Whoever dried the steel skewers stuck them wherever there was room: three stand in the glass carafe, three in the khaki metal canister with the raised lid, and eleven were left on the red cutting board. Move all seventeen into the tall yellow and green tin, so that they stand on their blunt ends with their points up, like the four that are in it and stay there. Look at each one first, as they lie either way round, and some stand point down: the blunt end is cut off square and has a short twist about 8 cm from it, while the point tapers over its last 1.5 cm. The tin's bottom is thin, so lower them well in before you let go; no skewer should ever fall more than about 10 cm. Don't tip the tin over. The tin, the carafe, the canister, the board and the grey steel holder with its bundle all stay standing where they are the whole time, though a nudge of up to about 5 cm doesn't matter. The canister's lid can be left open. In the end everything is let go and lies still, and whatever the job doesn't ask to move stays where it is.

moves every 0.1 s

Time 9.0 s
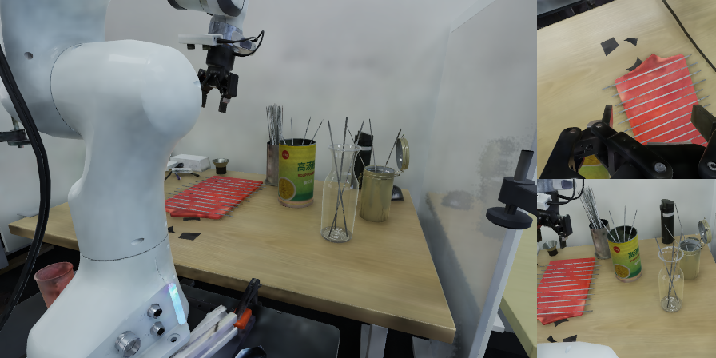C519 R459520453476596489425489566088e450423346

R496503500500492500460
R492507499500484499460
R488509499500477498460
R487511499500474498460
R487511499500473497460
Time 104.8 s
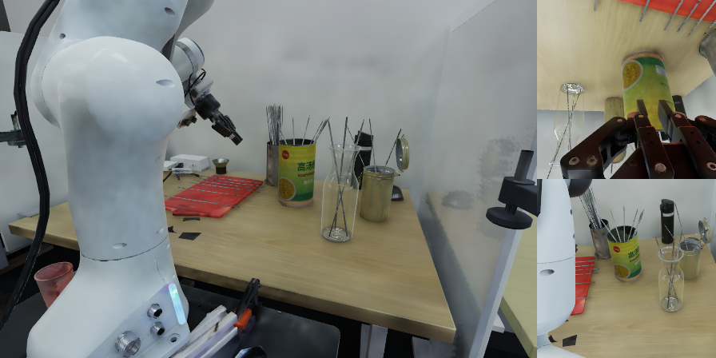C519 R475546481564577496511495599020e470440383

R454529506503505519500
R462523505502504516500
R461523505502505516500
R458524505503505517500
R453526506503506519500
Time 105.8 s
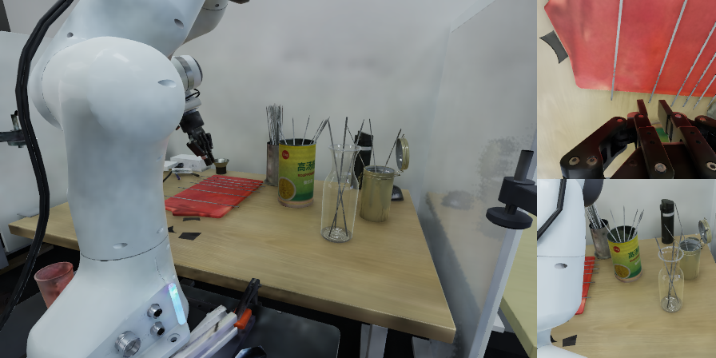C519 R450565481536593497522495597020e475447390

R460521502502505516500
R457522502502506517500
R453525502503506518500
R461520501502505515500
R461522501502506516500
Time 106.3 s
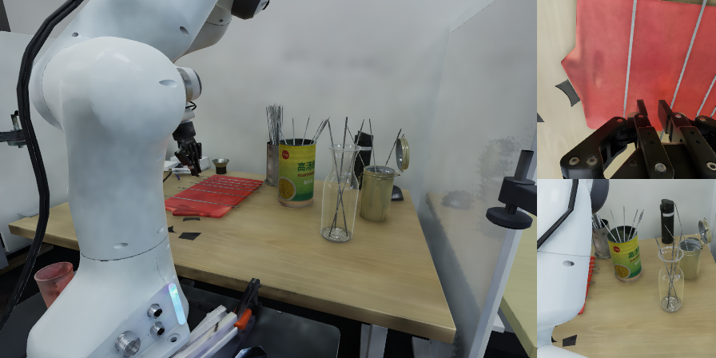C519 R437574482521598498527497596020e477451393

R460524501502506517500e500510509
R459526502503507518500e499510509
R467522502502506514500
R476522502502505510500
R482520503501504507500
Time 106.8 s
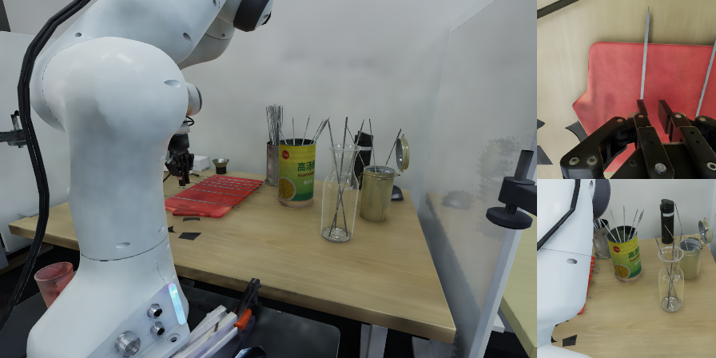C519 R427583481506600498532500595020e477456397

R486519504501503506500
R488517505502502505500e489504507
R490514507502502504500e487501506
R491511507502502503500
R491506507502502503500
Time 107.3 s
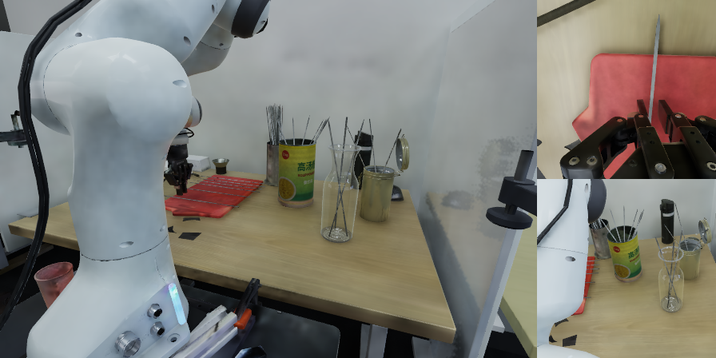C519 R424591480503600498532501595020e475458400

R492504508502502503500
R493504508502503504500
R493505508502503504500e488499503
R493504508501503504500e487498503
R494502507501502503500
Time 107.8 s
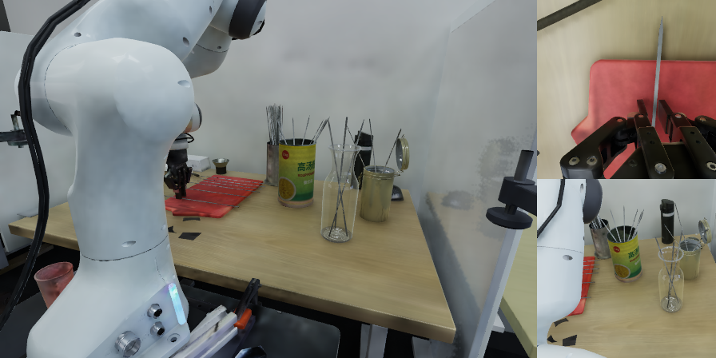C519 R423595480502600498534501594020e473459401

R495496508
R496493509
R497492509
R498492508
R499493507
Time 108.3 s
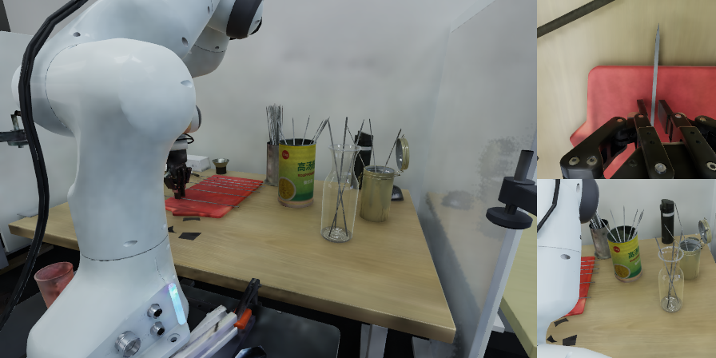C519 R422594481500600499535501594020e472459401

R500495504
R500497501
hold
hold
R500502498
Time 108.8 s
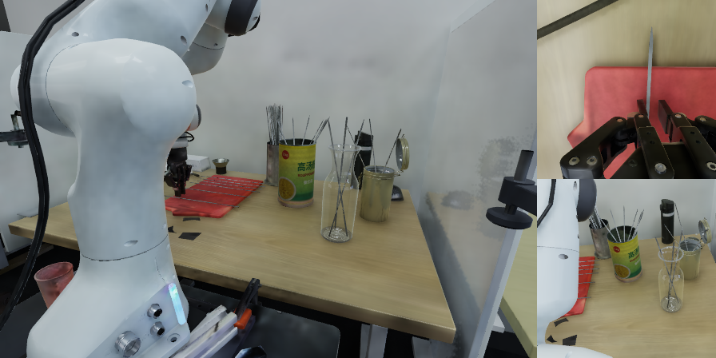C519 R422593482500600500534500594020e471458401

R500502498
R500501498
R499501498
R499501498
R499501498
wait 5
R500503501
R501506501
R501506501
R500508501
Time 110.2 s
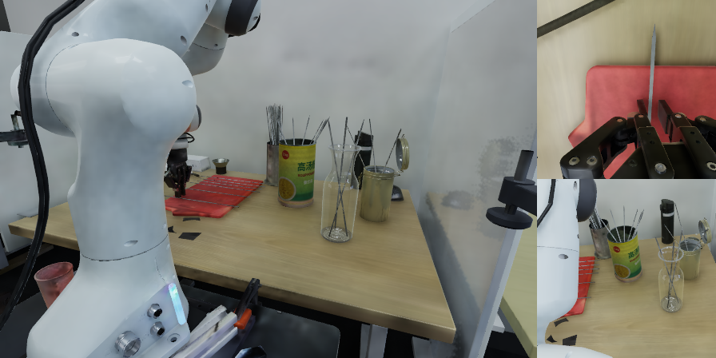C519 R422594482500600500534500594020e471458401

R500509502e492502504
R499510502e490502504
R499510502
R499505502
R499502502
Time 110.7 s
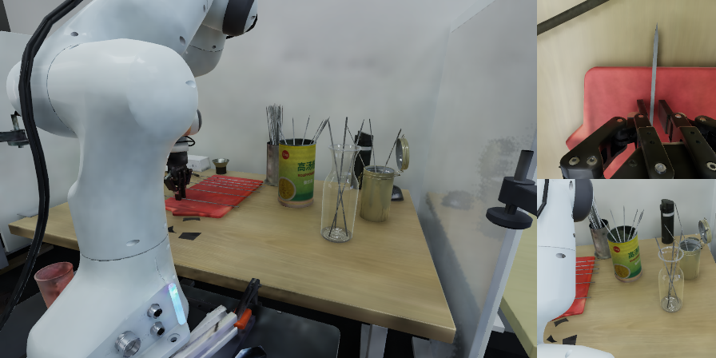C519 R422596482500600500535500594020e469458402

R499502502
R499502502
R499502502
R499502502
R499502502
R499502502
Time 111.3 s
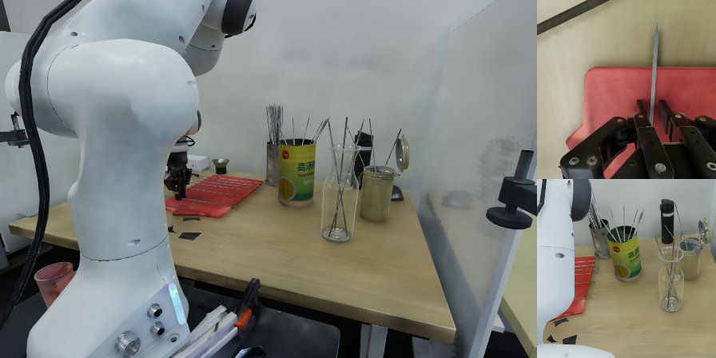C519 R422596482500600500534500594020e469458402

R499502502
R500502502
R500502501
R500502501
R500502501
R500502501500500500480
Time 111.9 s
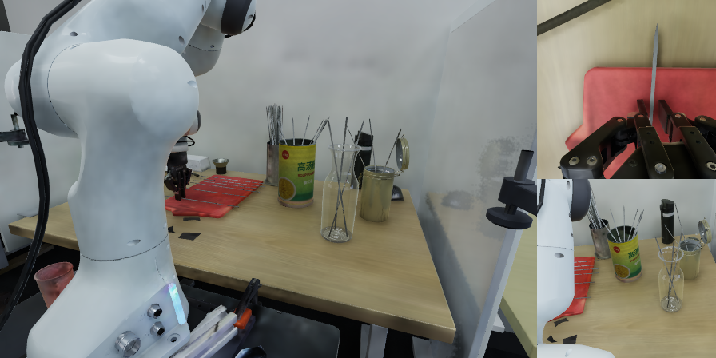C519 R422596482500600500534500594019e468458402

R500503501500500500480
R500495501500500500483
R500488500500500500492
R500471500
R500455499e493471479
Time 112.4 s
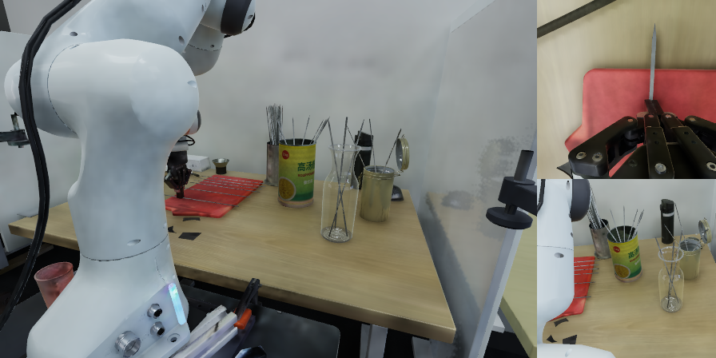C519 R421595483499600500534500594003e468458402

R502457498e493472479
R505465495
R506477490499500497498
R505487486498500497498
R504491485498500497498
